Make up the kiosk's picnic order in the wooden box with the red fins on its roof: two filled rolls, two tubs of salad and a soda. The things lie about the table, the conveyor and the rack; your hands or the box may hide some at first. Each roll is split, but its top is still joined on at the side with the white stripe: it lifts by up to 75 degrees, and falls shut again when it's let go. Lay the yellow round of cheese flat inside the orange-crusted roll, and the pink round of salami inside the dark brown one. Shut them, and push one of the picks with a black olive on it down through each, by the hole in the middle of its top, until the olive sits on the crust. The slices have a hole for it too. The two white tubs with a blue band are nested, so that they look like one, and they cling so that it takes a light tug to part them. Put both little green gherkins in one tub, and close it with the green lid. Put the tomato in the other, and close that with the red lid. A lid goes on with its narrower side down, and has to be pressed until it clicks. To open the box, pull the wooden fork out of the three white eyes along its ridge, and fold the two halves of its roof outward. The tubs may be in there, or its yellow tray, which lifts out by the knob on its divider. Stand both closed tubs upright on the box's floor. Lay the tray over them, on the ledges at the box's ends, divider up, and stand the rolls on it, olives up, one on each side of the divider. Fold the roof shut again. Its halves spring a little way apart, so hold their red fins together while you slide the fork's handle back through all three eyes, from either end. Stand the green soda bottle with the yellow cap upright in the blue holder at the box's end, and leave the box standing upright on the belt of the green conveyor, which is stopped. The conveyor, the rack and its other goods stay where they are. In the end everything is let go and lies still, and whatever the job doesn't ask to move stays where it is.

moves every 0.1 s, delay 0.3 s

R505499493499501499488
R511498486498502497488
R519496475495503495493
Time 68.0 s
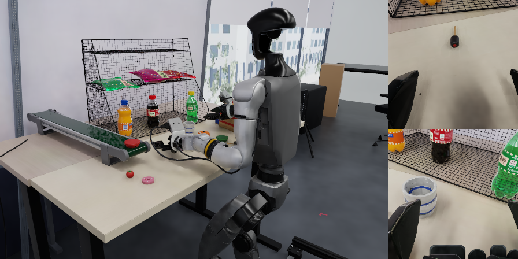C519 R512590569412526541539489591082e591589527 L470606515445531577582504557082e530590449

R523494467494504493500
R519495462490506490500
R513496460488508488500
R504502461486507486500
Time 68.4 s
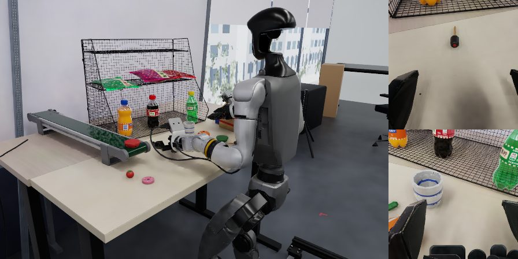C519 R517590564414531542541491591071e593589525 L470606515445531577582504557082e530590449

R500509456482505484500
R492514461483503485500e453506503
R485519473489500486500e467499506
R482528488492503487500
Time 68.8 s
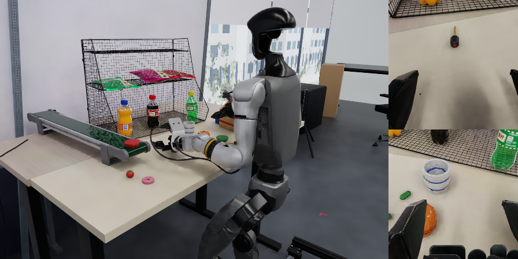C519 R520588554425545548552496585071e591588531 L470606515445531577582504557082e530590449

R475529489491503492500
R484529498496503494500
R491527501499502497500
R496517500
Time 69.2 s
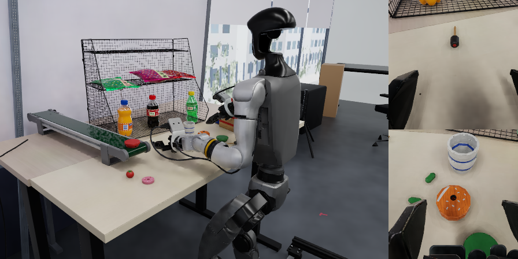C519 R514593545433561542554501584071e578589531 L470606515445531577582504557082e530590449

R498508501
R498501499
hold
hold
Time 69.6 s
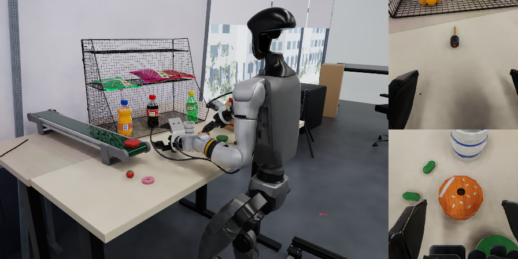C519 R511601545437565543556500583071e578590530 L470606515445531577582504557082e530590449

hold
R496507503
R492513505500501499500
R489518508
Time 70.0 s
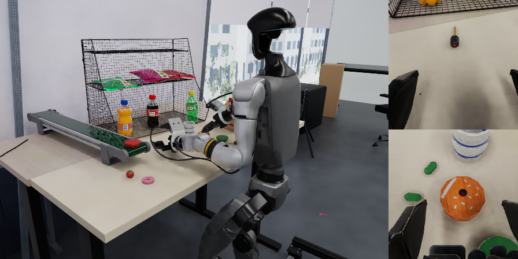C519 R511601545437565543556500583071e578590530 L470606515445531577582504557082e530590449

R487520509
R489517507
R491513506
R495505504
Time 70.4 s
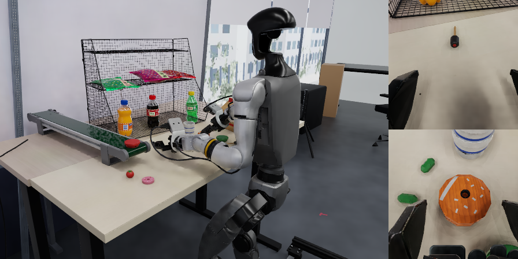C519 R509606546438566543557500582071e578589531 L470606515445531577582504557082e530590449

R497500503
R498498502
R498498501
R498497501
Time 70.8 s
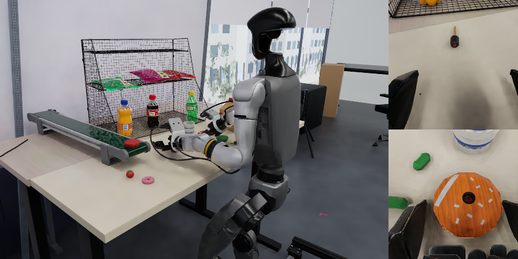C519 R507611548438566543557500582071e578589532 L470606515445531577582504557082e530590449

R499498501
hold
hold
hold
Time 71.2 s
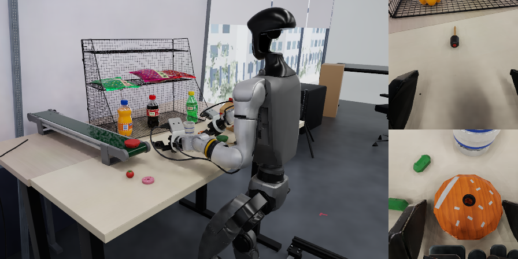C519 R506611548438566543557500582071e578589532 L470606515445531577582504557082e530590449

R500499500500501500460 L498490498501501500500
R500499500500501500460 L496481495502502500500
R500499501500501500460 L491464490504505501500
R500500500500500500460 L487453487505507502500
R500500500500500500460 L480449480508511503500
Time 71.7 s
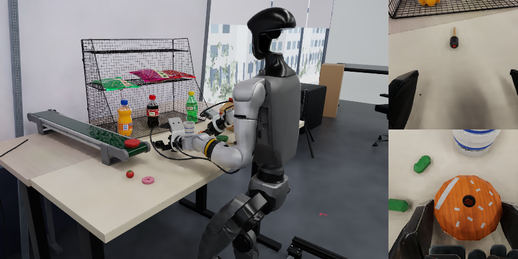C519 R506611548438565543557500582050e578589532 L470603515446531578583503556082e528590448

R499500499500500500460 L474451474512515503500
R499490500 L471456471513516502500
R500481500 L471458471513514502500
R499471497499498500490 L477463476510510502500
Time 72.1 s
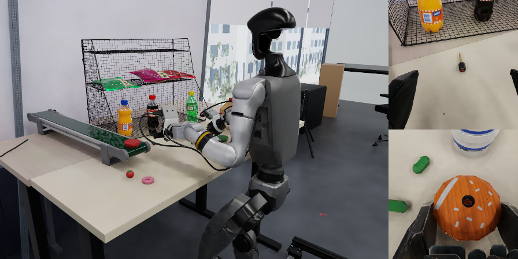C519 R506611548438565543557500582050e577589532 L464588509457523587590502543082e521586444

R499468493498497500490 L482469481508507501500
R496474483499492500490 L489480488505503501500
R495483476499488499490 L493490492503500501500
R491494463499482499490 L496494495
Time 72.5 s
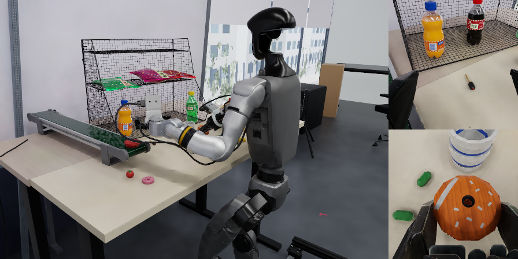C519 R506603549438564545558499582050e574589532 L457577502470512595595500530082e513581442

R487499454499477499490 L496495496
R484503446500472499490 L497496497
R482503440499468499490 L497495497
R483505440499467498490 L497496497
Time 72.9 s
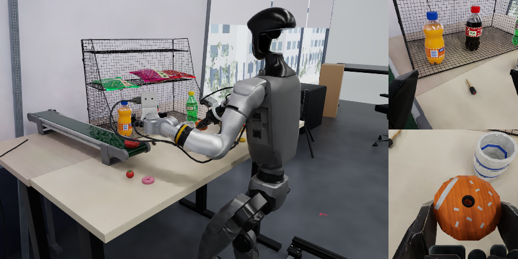C519 R503597541432564536546499589050e568588531 L456574501473510596596500528082e511579441

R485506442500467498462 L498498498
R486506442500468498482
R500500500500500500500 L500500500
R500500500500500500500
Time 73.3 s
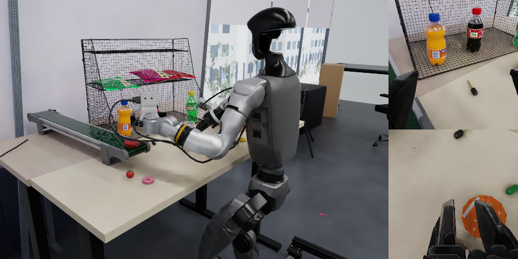C519 R497596521424564508510500599010e565586532 L455573500472509595596500528082e511579441

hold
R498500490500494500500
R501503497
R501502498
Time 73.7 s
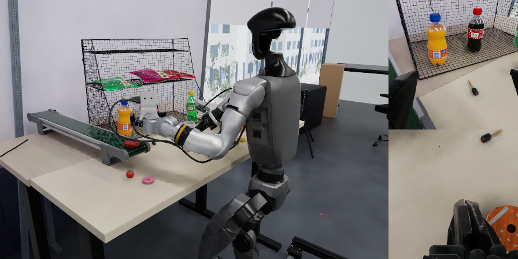C519 R495596515423564500499499600000e562585533 L455573500471508595596500529082e511579441

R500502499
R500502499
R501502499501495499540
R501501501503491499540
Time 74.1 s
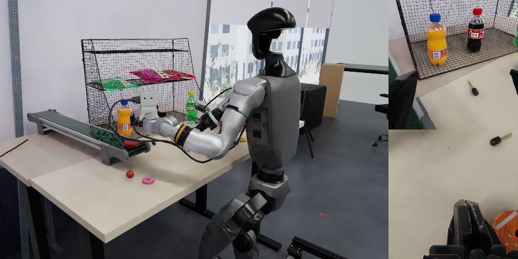C519 R494596514423564497495499600000e562584534 L455573500471508595596500529082e511579441

R501499504505483500540
R502499505506477501538
R503498514508472502524
R504496516508470502510
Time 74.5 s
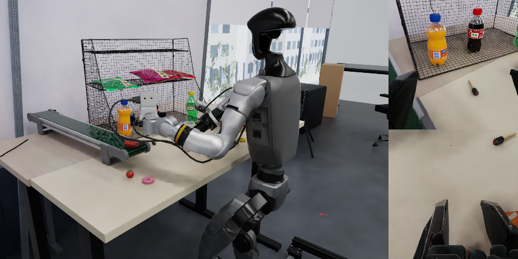C519 R495597514424565492487497599037e562582538 L455573500471508595596500529082e511579441

R504494518508468502500
R505495519507468502500
R504495521508468502500
R504496524509468502500
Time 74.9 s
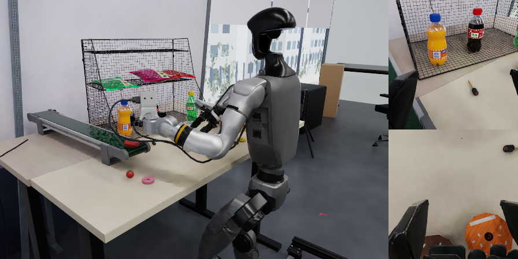C519 R497597520430566474456488589067e566571553 L455573500471508595596500529082e511579441

R503495521509469503500
R503496521508470503500
R502497516508475503500
R500498514507479503500
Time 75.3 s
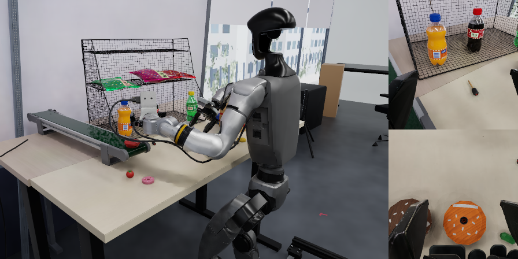C519 R499596526444569454425482564067e569560560 L455573500471508595596500529082e511579441

R499506509505486502500
R497513508504491502500
R496510507503497502500
R497503508
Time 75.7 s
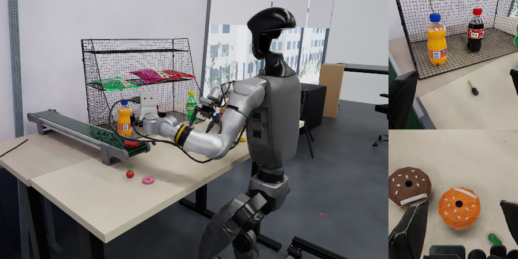C519 R501597529459572443410477536067e567558561 L455573500471508595596500529082e511579441

R497497507
R497496505
R497496505
R497496505
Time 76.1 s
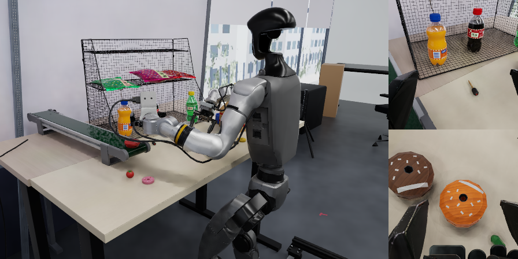C519 R501601530462573443408476530067e565559560 L455573500471508595596500529082e511579441

R496496504
R497497503
R498498503
R499498501
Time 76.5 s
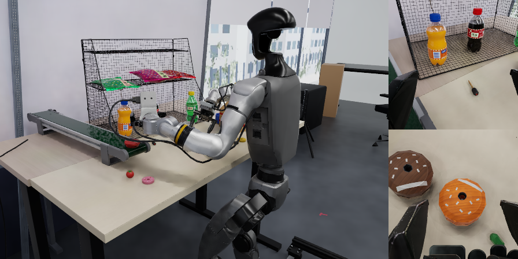C519 R501601530462573443408475530067e566559560 L455573500471508595596500529082e511579441

hold
hold
hold
hold
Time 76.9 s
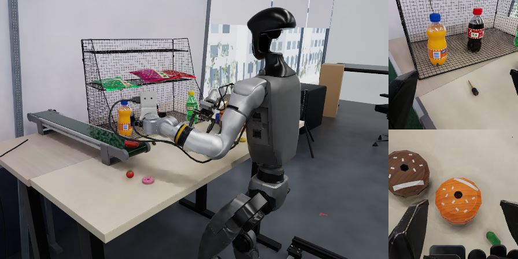C519 R500600531461573444408474531067e565559560 L455573500471508595596500529082e511579441

R498506498
R497513496500501502500
R495520495
R496524493
R496520494
R498517496
R500511497
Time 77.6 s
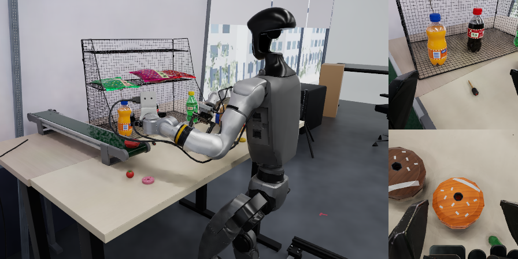C519 R498605529458572444409472532067e565562558 L455573500471508595596500529082e511579441

R502507498
R502504498
R502503498
R502503498
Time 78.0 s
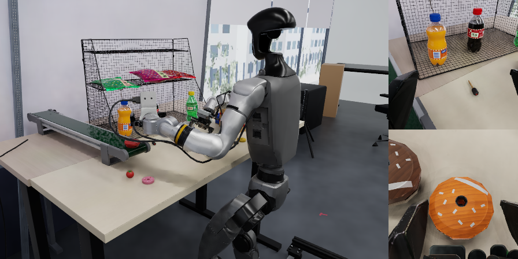C519 R497608529458572444410472532067e563564557 L455573500471508595596500529082e511579441

R502503498
R502502498
R501502499
hold
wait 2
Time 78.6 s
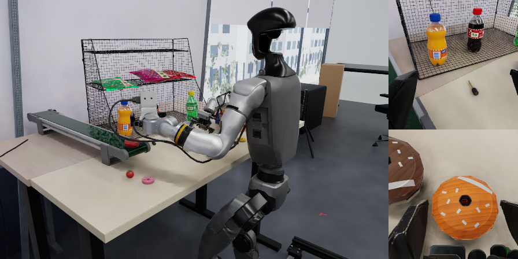C519 R498609528459572444409473532068e563564557 L455573500471508595596500529082e511579441

R500500500500500500460
R500500500500500500460
R500500500500500500460
R500500500500500500460
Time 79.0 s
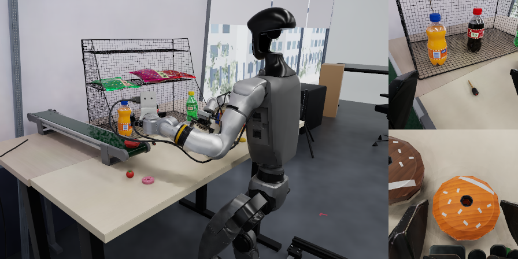C519 R498609528459572444409473532061e563564557 L455573500471508595596500529082e511579441

R500500500500500500460
R500500500500500500460
R500490500
R500480500
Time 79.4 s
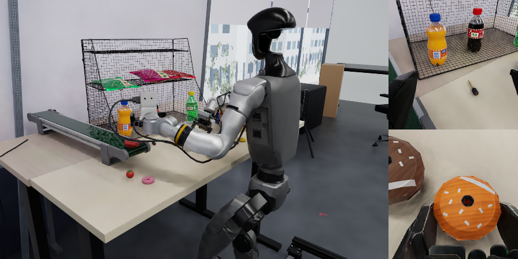C519 R498609528459572444409473532050e563564557 L455573500471508595596500529082e511579441

R500469498
R498461494
R498468484496498498490
R497477475495496496490
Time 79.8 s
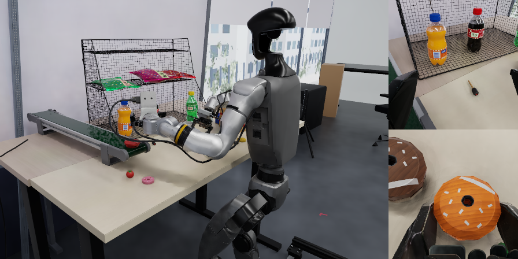C519 R498607529459573445409473531050e563562558 L455573500471508595596500529082e511579441

R497489462493492493490
R497495453491490491490
R497500445490488489490
R496502444490488487490
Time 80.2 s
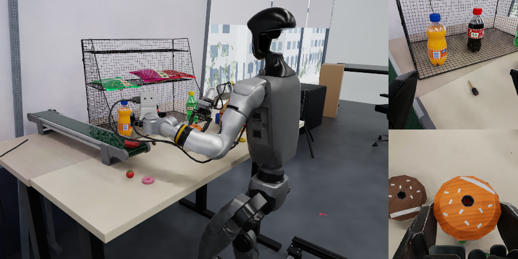C519 R498597523463573442407476528050e561559558 L455573500471508595596500529082e511579441

R496502447490488488490
R497502456492490490490
R497510470494494493490
R498517477496495496490
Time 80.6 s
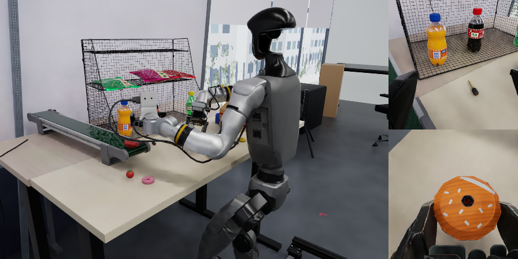C519 R496597499486567427401493513050e549561549 L455573500471508595596500529082e511579441

R498525491498498498490
R499530498
R500525502
R500518501
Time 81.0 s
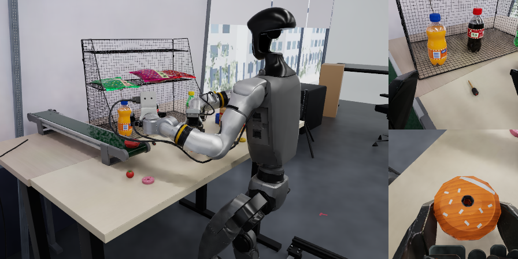C519 R496601490494563423400500507050e543563541 L455573500471508595596500529082e511579441

R501509501
R501505500
R502501499
hold
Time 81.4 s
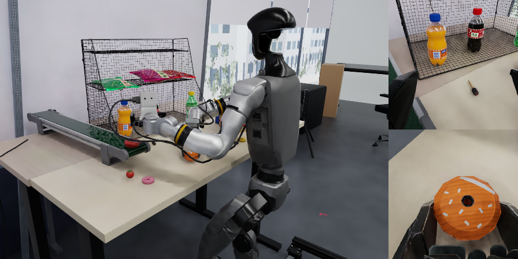C519 R495609490494564423400500508050e543567537 L455573500471508595596500529082e511579441

R502500498
R501501499
hold
hold
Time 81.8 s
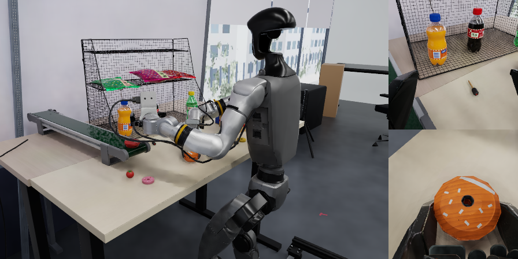C519 R496610490494564423400499507050e543567536 L455573500471508595596500529082e511579441

hold
hold
R500499499500500500519 L500500500500500500488
R500499499500500500519 L500500500500500500488
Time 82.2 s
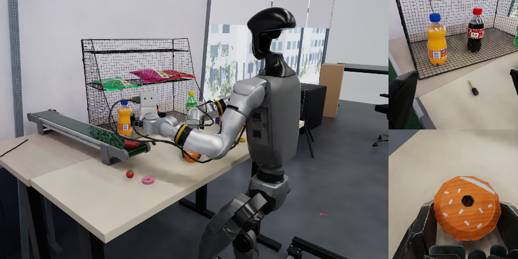C519 R496610491495564424400500507050e543567536 L455573500471508595596500529082e511579441

R500500500500500500516 L500500500500500500493
hold
hold
hold
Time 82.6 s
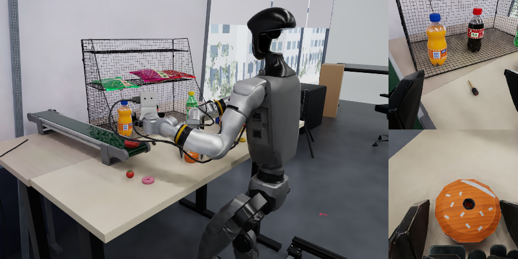C519 R496610490495564423400500506066e543567536 L455573500471508595596500529071e511579441

hold
L502501504503501501500
L504502508507502502500
R500490503 L513503506500502501500
R501481507 L521502502490502499500
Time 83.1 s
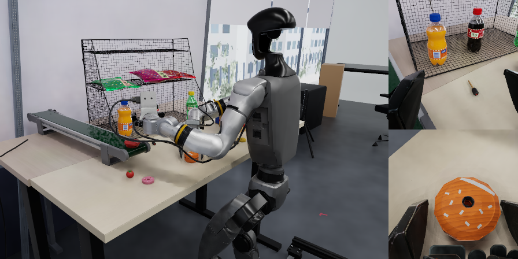C519 R496610490495564423400500507068e543567537 L456573500472508596596500528070e511579441

R505471509498500500500 L531502498479503496500
R508467511495501500500 L536501497474503493500
R520471512490503501500 L540505493470502492500
R529477514486504503500 L541510490469501491500
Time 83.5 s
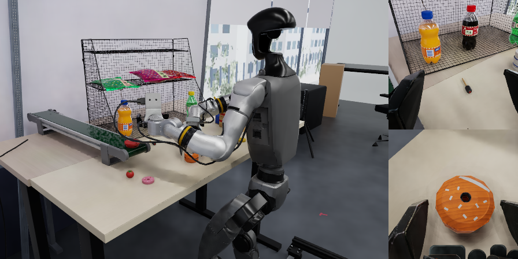C519 R496607493494565424400499507068e544566540 L460575501474513596596501526070e513579440

R542483515480506505500 L542518487468501491500
R549487516477508506500 L541523484467500491500
R552489523479512507500 L540529482467499491500
R550487524481512509500 L541535479466499490500
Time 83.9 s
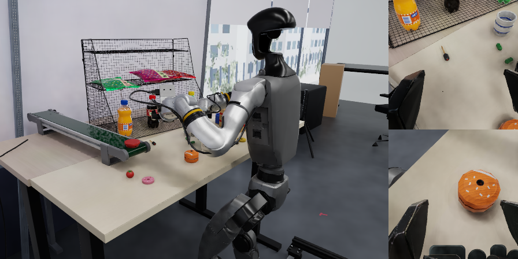C519 R506600502489555417401501514068e558566551 L476577499481551583598502521070e510570433

R547487532486515509500 L543540479467500489500
R545489536489517509500e565492494 L541536483472501488500e490443491
R544491541493519507500e559485491 L529532491483499490500e494461495
R543492542495519507500 L517531496491497493500
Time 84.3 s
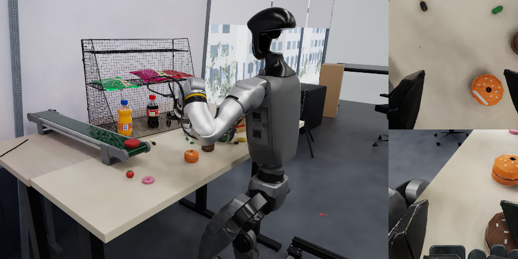C519 R524600510474537411404502529068e580569557 L487585494483578560598505521070e504562433

R539493547500520504500 L509521501498498495500
R537495550502521501500 L500509500
R528496549507519496500 L495501499e500489499
R520498547511517492500 L496500500e500487498
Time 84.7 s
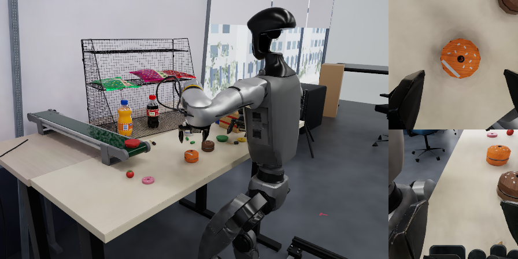C519 R540599525452527416413501550068e600563555 L497596490493590542598499519070e502550431

R513502539512514489500 L497500500
R509505533511512488500 L498500502
R506513523508509491500 L496499500
R505520514505506493500 L496499499
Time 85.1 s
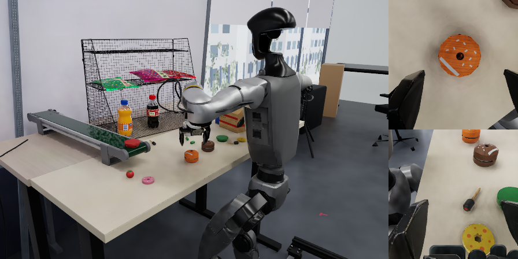C519 R550598541438538431425500567068e608554554 L498597490493591541598499520070e502549431

R505518507503503496500 L498499500
R506511504502501496500
R506506502501501496500
R505504502501500497500
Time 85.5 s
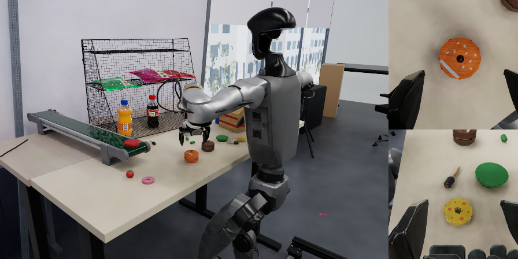C519 R550601548435547441433499574068e608551554 L497597490492591542598499520070e502549431

R505504501
R505503501
R504503501
R503502501
